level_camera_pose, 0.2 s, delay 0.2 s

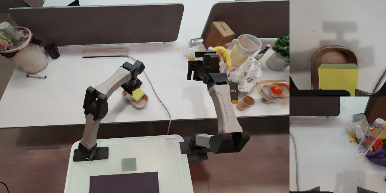R 279 706 523, -4 63 78, 100 0 5, 74. L -67 865 511, -15 96 22, 66 -7 75, 56. Camera 957, 0 88 48, 100 0 0
R570676381496563578600500505074 L483716378485596522566493575056

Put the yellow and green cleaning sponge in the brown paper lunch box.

L483722377482597517563499578046
